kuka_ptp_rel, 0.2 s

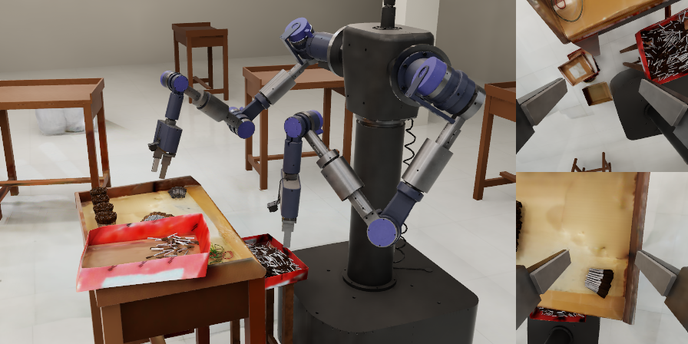R joints 139 -78 -89 -77 12 109 8, 632 -279 95, 30 9 -95, 10 -99 -6, 82. L joints 58 85 -61 -111 -25 131 -37, 390 276 70, 5 -2 -100, -34 -94 0, 89. Camera 978 1679 808, -32 -88 -34, -94 34 0

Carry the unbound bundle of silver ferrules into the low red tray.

R: PTP_REL {A1 -0.36, A2 -2.85, A3 -0.71, A4 -2.98, A5 -5.34, A6 7.91, A7 9.45}
R: GRIP(82.5)
L: GRIP(90.0)
